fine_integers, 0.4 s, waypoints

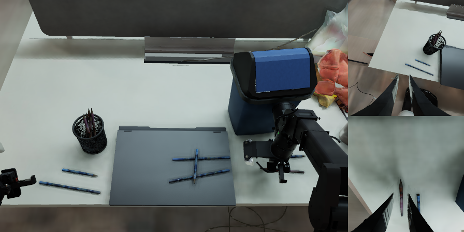R 410 -306 28, 0 -4 -100, 100 -5 0, 27. L 253 373 203, 66 16 -73, 26 -97 2, 24. Camera -4 -2 856, 57 0 -82, 5 -100 3
41034,-30633,2848,22620,21427,-459,2710,25322,37338,20328,-28270,-3873,-11138,2367

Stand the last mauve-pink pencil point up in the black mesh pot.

40908,-30357,943,22618,21516,-596,2754,25320,37333,20330,-28267,-3881,-11149,2435
